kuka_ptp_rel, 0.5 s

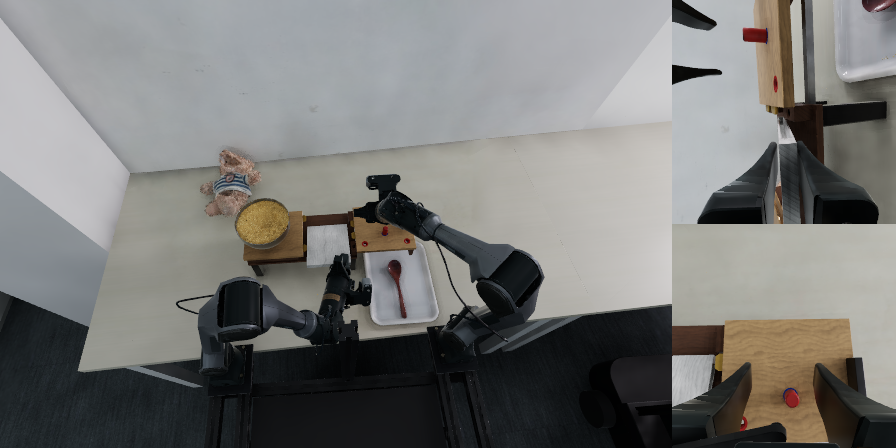R joints 38 83 -62 -26 51 54, 318 -147 208, 51 -4 -86, -7 -100 0, 50. L joints -87 110 -42 -80 -67 115, 215 -31 143, 91 -28 -29, -30 2 -95, 14. Camera -185 5 1000, 52 -2 -86, -9 -100 -3

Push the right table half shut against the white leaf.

R: PTP_REL {A1 -16.19, A2 -7.57, A3 7.26, A4 10.21, A5 -5.88, A6 -21.29}
R: GRIP(45.3)
L: PTP_REL {A1 0.36, A2 -0.27, A3 0.46, A4 0.84, A5 0.31, A6 -0.13}
L: GRIP(0.0)
